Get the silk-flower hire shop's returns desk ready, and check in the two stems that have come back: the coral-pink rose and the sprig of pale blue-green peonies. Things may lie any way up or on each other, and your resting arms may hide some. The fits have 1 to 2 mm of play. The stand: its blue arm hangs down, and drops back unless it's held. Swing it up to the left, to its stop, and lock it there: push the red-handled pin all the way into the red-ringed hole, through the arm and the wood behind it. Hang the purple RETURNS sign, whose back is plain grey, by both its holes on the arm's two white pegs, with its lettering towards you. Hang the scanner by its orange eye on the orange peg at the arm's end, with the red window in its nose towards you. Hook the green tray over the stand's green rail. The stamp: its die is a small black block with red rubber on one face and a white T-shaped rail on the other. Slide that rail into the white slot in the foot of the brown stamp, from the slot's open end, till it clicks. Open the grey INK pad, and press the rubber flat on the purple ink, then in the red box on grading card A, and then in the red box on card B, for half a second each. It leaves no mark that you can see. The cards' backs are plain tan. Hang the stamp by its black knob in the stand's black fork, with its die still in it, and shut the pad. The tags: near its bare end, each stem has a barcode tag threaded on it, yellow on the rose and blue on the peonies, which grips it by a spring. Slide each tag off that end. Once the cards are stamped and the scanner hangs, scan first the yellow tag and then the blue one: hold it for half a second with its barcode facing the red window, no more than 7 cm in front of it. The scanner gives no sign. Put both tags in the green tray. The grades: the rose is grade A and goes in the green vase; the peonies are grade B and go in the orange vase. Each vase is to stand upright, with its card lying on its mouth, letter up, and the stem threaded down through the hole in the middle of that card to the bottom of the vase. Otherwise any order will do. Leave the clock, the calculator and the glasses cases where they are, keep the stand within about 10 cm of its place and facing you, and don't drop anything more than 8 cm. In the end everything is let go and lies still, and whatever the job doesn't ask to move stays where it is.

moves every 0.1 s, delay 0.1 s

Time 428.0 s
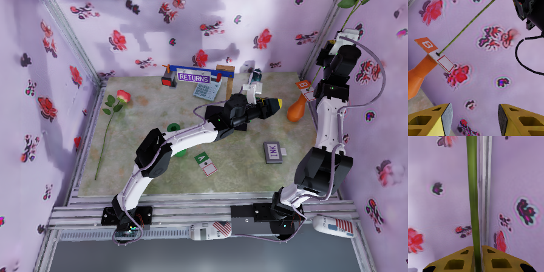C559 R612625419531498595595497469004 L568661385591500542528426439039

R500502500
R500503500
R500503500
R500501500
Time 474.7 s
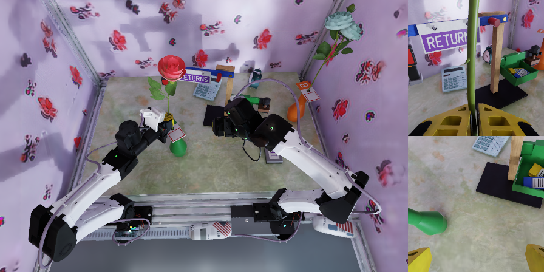C559 R520666362472571565596518522078 L469665373559510580580504441004

R501499499 L501509502
L501507502
L501507503
L501510503
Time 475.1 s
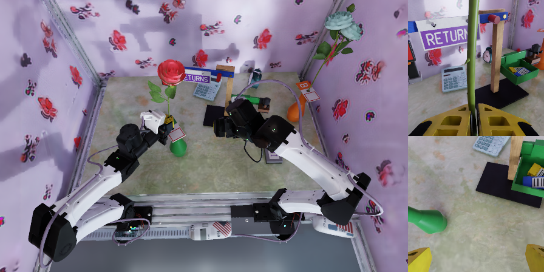C559 R520666362472571565596518523078 L469667373559509580580505441004

L502509503
L502510503
L502511503
L502511503
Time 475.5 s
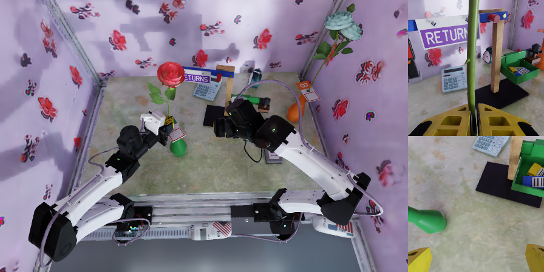C559 R520666362472571565596518523078 L469668372559508580580505441004

L502510503
L502508503
L502507503
L502507503
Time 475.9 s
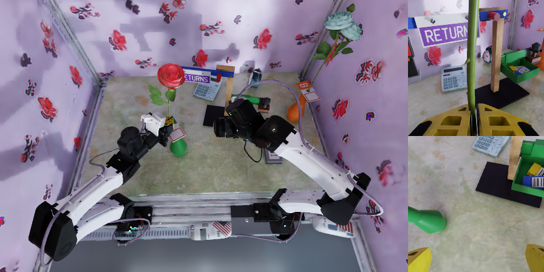C559 R520666362472571565596517523078 L469669372559507580580505441004

L502507503
L502507503
L502506502
L500503502
